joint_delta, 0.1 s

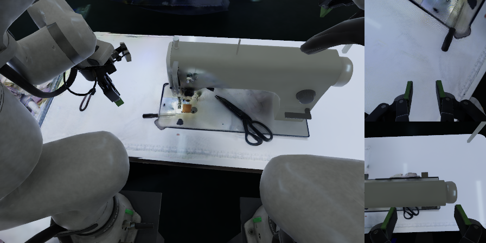R joints -4 -63 -7 -161 -3 127 -4, 351 -289 399, 48 -1 -88, -3 -100 0, 91. L joints 22 0 -11 -156 -28 145 95, 357 258 73, -8 -28 -96, -85 -49 22, 41. Camera -105 0 723, 51 6 -86, 6 -100 -3

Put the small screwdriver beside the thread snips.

L474458487458384510689501
